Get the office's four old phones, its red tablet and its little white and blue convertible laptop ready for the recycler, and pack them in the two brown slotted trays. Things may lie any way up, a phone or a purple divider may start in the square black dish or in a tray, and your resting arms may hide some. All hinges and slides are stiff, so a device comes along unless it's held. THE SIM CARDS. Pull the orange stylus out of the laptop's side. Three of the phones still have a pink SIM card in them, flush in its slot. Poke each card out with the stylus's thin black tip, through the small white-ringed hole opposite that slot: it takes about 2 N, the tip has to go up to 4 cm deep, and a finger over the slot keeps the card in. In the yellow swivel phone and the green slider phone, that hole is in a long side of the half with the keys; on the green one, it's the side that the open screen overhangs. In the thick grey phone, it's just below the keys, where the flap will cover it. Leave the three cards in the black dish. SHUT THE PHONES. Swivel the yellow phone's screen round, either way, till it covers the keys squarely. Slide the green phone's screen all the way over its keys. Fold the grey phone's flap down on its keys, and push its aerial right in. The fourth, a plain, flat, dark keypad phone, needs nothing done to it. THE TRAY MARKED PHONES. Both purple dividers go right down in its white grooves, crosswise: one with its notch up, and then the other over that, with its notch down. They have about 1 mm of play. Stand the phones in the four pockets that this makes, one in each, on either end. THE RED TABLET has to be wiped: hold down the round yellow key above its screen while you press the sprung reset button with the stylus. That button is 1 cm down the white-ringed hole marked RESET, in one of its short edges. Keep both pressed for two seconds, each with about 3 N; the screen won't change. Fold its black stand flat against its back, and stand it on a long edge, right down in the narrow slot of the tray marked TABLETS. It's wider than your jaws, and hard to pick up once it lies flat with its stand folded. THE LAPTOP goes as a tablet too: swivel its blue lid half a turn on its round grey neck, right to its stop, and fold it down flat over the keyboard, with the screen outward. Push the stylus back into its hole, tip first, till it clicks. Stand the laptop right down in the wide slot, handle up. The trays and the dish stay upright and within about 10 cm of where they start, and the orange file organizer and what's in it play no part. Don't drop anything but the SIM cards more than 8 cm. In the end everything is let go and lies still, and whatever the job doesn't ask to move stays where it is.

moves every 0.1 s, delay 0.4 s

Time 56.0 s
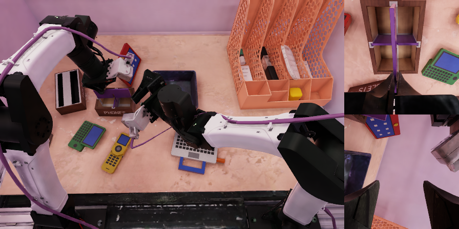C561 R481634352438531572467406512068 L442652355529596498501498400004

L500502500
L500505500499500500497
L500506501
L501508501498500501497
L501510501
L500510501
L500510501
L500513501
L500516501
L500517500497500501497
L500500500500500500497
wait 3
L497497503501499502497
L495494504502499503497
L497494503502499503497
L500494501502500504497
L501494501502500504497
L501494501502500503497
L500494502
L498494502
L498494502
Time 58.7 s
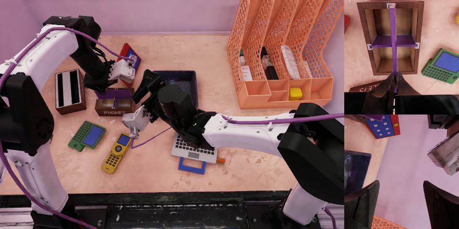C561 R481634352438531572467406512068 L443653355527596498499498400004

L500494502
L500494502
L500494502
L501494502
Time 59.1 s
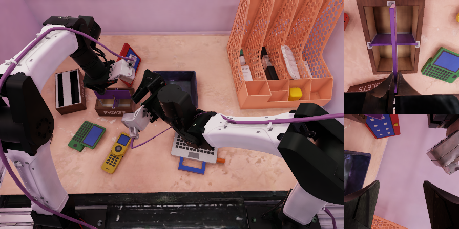C561 R481634352438531572467406512068 L442653355526597498500498400004

L501495502
L500496501
L500497500
L500498500
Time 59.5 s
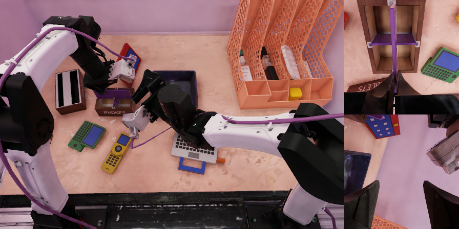C561 R481634352438531572467406512068 L442653355525597498500498400004

hold
hold
hold
hold
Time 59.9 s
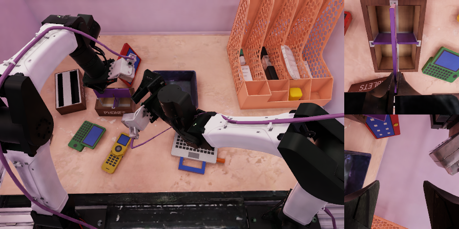C561 R481634352438531572467406512068 L442652355526597500500499400004

L500503499
L500505499498500500497
L501505499
L501505499
L501505499
L500505499
L500505499
L500505499
L500505499
L500505499
L500505499
L500505499
L500505499
L501504499
L501502499
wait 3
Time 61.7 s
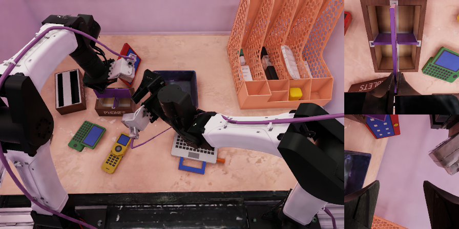C561 R481634352438531572467406512068 L442652355526597499500499400004

L500500499
L500501498
hold
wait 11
L500502501500500500497
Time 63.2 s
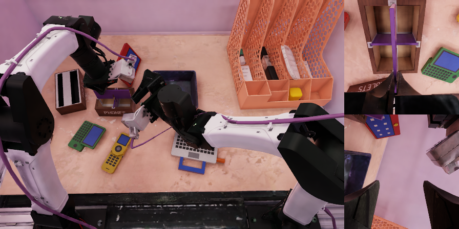C561 R481634352438531572467406512068 L442653355525597498500498400004

L500504501499500500497
L500507501
L501509501498500501497
L501508501
L500508501
L500511501
L500514501
L500516501
L500518501
L500500500500500500497
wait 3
L501497502501500501497
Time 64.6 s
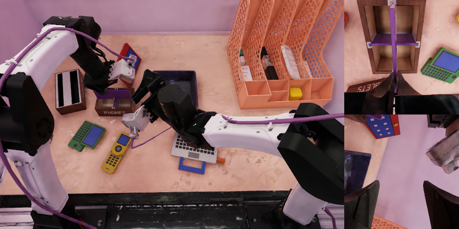C561 R481634352438531572467406512068 L442653355525597498501498400004

L501494502502501501497
L501494502
L501494502
L501494502
L501494502
L501494502
L500494502
L498494503
L497494503
L498495502
L498496501
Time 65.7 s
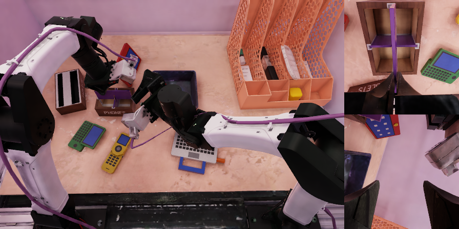C561 R481634352438531572467406512068 L443653354525597498500498400004

L499498499
L499498499
L500498499
hold
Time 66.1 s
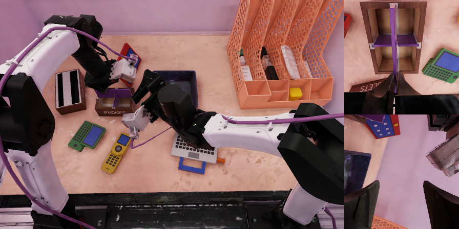C561 R481634352438531572467406512068 L443652355525597499500499400004

hold
hold
hold
hold
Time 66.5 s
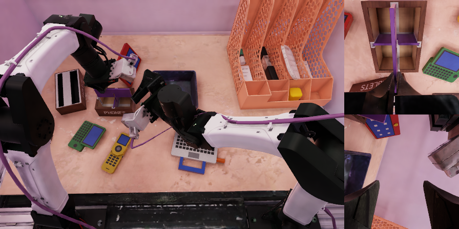C561 R481634352438531572467406512068 L443652355525597500500500400004

L500503500
L500505499498500500497
L500505499
L500505499
L500505500
L500505500
L500505500
L500505500
L500505500
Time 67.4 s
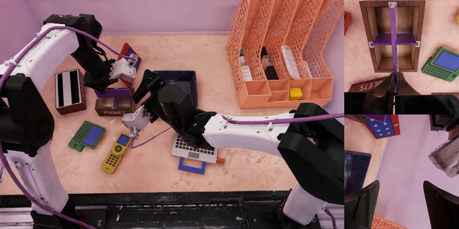C561 R481634352438531572467406512068 L443651355525597499500499400004

L501505500
L501506500
L500506500
L500504500
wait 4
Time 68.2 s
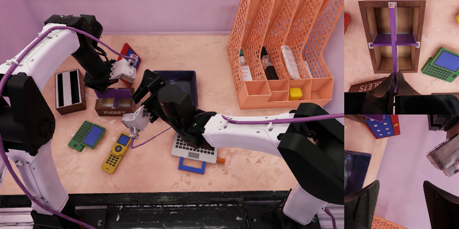C561 R481634352438531572467406512068 L443652355524597498500498400004

L500502500
L500505500499500500497
L500507501
L500509501498500500497
L501508501
L500500500500500500497
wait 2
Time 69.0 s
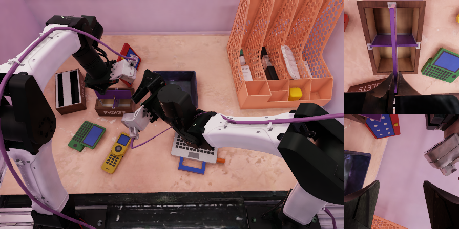C561 R481634352438531572467406512068 L443653355524597497500497400004

hold
L499502500
L498504500499500500497
L498506500498500500497
L497507500497499499497
L497510500
L498513500
L498514500
L498517500
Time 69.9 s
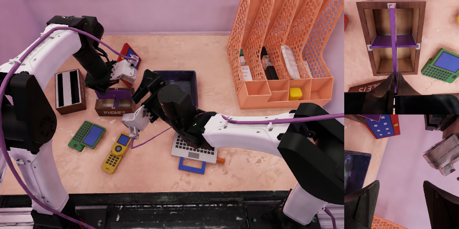C561 R481634352438531572467406512068 L443653355524597497500497400004

L498520500
L498521499
L497524499
L498525499
L499525499
L499526499
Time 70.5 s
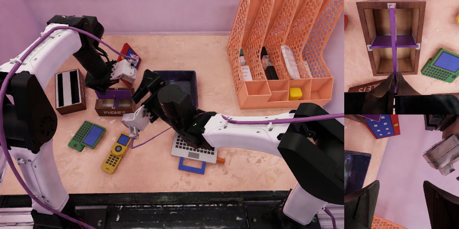C561 R481634352438531572467406512068 L443654355524597496500496400004

L499526498
L499526498
L500527498
L500527498
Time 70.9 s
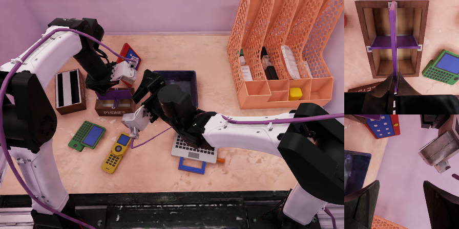C561 R481634352438531572467406512068 L442656355525597497500496400004

L501526498
L501527498
L502527499
L501526498
